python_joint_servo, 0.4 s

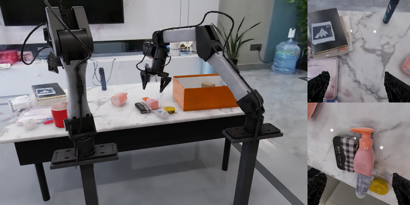R joints 34 137 130 -82 -20 20, 354 1 89, -18 29 -94, 20 -92 -33, 94. L joints 15 74 62 -34 10 10, 364 377 202, 70 0 -71, 0 -100 1, 79. Camera -694 234 456, 90 -20 -38, -22 -97 -1
right.servo_j([0.587, 2.393, 2.265, -1.425, -0.350, 0.349])
right.gripper.move(0.094)
left.servo_j([0.261, 1.294, 1.084, -0.588, 0.182, 0.177])
left.gripper.move(0.079)

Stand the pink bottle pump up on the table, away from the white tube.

right.servo_j([0.594, 2.531, 2.344, -1.477, -0.368, 0.355])
right.gripper.move(0.061)
